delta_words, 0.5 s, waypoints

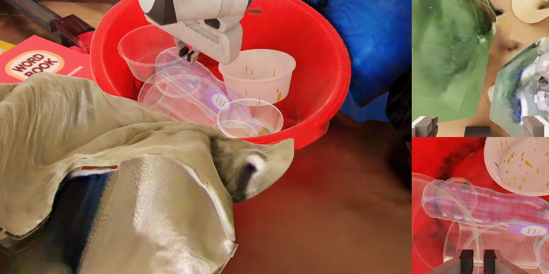R -31 602 893, -13 99 9, 80 16 -57, 9. L -397 317 -293, -2 100 4, 51 -3 86, 77. Camera 781, 0 68 74, 100 -1 0

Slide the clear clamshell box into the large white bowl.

R down 1 away 1 ccw 1 close 9 L open 1
